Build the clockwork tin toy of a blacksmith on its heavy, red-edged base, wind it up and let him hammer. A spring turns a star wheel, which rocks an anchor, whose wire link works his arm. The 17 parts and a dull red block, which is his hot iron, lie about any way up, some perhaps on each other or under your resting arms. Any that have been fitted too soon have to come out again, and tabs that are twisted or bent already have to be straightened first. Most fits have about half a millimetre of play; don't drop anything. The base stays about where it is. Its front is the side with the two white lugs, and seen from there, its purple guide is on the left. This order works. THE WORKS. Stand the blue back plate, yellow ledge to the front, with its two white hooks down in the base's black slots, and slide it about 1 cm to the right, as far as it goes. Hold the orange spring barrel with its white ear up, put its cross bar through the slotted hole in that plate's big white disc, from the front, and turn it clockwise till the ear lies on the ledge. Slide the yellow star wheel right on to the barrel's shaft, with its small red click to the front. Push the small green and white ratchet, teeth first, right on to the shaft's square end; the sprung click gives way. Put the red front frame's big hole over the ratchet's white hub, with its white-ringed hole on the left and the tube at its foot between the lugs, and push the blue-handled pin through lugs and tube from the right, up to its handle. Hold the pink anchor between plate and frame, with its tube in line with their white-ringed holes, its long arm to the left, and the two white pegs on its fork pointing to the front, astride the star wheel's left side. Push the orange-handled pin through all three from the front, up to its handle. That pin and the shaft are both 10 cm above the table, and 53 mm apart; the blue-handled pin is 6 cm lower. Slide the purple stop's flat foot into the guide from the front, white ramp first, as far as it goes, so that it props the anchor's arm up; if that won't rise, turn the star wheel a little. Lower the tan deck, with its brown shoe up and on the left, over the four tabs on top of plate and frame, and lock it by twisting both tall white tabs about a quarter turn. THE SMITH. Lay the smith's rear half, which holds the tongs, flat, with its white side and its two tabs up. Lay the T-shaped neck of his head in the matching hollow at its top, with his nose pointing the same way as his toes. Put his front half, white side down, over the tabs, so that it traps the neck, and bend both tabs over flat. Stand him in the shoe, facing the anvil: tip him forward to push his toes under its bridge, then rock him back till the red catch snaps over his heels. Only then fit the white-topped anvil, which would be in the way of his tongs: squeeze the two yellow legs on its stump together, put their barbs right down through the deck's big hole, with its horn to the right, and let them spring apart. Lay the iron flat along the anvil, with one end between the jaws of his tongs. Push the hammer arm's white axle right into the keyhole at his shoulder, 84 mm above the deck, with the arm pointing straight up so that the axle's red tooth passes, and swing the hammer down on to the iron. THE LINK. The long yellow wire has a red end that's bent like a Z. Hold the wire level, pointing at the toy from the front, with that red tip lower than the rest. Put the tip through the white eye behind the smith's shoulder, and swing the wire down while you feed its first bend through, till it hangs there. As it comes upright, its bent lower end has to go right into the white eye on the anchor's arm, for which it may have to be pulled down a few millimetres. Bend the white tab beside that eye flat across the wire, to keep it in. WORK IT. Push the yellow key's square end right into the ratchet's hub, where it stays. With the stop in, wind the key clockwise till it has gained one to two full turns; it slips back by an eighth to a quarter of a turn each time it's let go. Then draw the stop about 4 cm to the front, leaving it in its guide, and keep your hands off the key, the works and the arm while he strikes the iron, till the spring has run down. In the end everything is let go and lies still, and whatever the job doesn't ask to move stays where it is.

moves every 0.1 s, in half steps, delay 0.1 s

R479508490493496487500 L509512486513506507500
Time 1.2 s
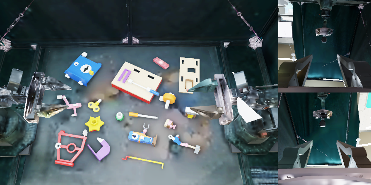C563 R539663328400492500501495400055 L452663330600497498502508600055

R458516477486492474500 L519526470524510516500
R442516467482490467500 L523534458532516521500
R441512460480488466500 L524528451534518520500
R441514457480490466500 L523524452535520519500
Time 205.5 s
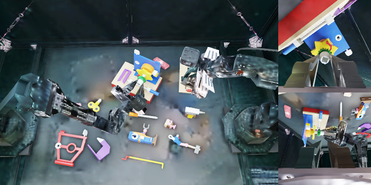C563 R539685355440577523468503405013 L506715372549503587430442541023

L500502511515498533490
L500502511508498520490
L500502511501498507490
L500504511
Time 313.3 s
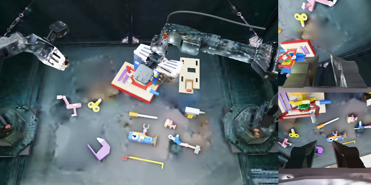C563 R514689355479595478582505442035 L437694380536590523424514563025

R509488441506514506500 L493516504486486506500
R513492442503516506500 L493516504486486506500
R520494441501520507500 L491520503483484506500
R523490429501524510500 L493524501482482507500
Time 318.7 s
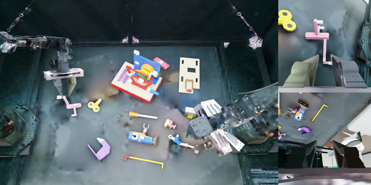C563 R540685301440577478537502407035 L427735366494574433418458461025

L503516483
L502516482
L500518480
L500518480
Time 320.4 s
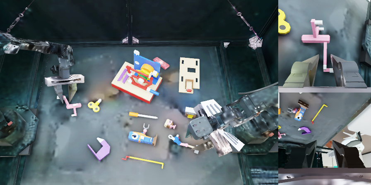C563 R540685301440577478536502407035 L427739362493574433417458463025

L500500500500498500475
L500500500500500500487
L497500500500500500495
L497500500500500500495
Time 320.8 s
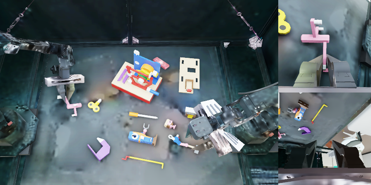C563 R540685302440577478536502407035 L427739362493573433417458463005

L497500500500500500495
L499500501
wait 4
L501470501
L500440500
L521428524510496504495
L542432548521492507495
L559452563528490509495
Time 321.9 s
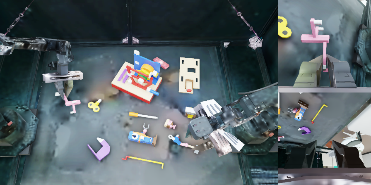C563 R540685302440577478536502407035 L428731363492574434419457461005

L565464566532490507495
L560474558528490506495
L562474557528490503495
L565474557528488503495
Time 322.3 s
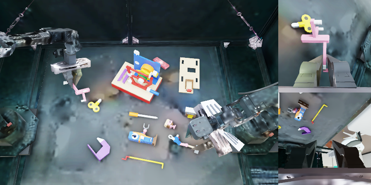C563 R540685302440577478536502407035 L437726374492584446425460448005

L563476553525488503495
L566474550527486502495
L570470551528484500495
L565470546527486499495
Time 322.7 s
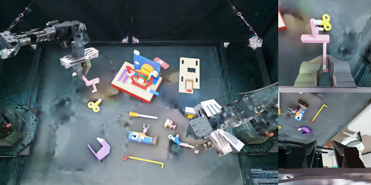C563 R540685302440577478536502407035 L447722382494591459431466436005

L568472543528484497495
L573472546531480495495
L559476534525486495495
L562480532526484492495
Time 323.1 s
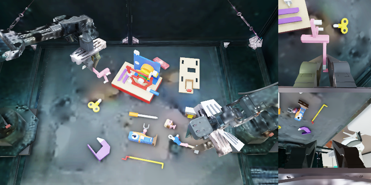C563 R540685302440577478536502407035 L457718389498596473439477424005

L568480534528480489495
L556484529524486490495
L555484522521488490495
L554484520518486490495
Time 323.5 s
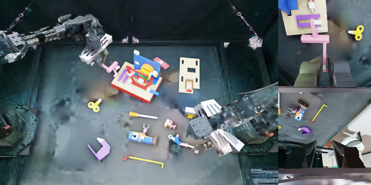C563 R540685302440577478536502407035 L465717393503599486447490416005

L556482517518488487495
L547484513516492490495
L540490506510496493495
L535492499506498494495
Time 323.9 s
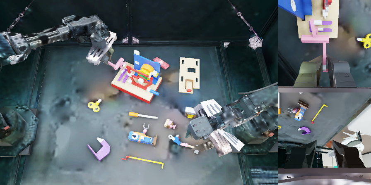C563 R540685302440577478536502407035 L471716395507600494453498412005

L531494497
L530492496
L528494495
L528492495
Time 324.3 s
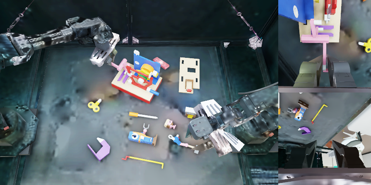C563 R540685302440577478536502407035 L475717394508600495454499411005

L530492496
L524490499
L518488502
L514488503
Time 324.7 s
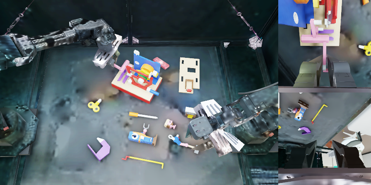C563 R540685302440577478536502407035 L477718393508600495454499411005

L513488504
L508490500
L504494501
L504496501
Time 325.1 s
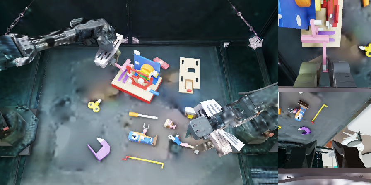C563 R540685302440577478536502407035 L478717393509599496454501411005

L503496500
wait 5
L503500497
L507500496
L509500494
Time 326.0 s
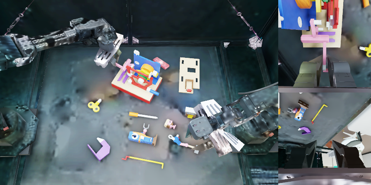C563 R540685302440577478536502407035 L479716393510599497454501411005

L510500496
L510502496
L510504496
L509506494
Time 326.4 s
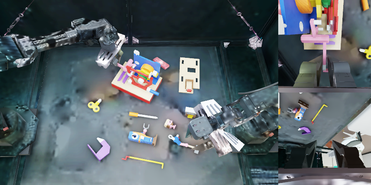C563 R540685302440577478536502407035 L481715393511599497454502411005

L509506494
L510504496
L507504496
L509504494
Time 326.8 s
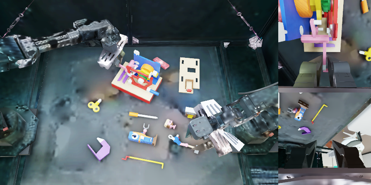C563 R540685302440577478536502407035 L482715392511599497454502411005

L509506494
L506506497
L503506500
L499504501
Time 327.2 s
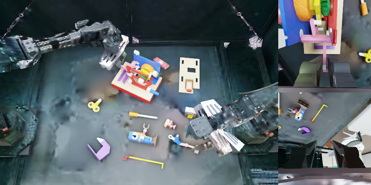C563 R540685302440577478536502407035 L484716391511599497454502411005

L499504501
L497504500
L497504500
L499504501
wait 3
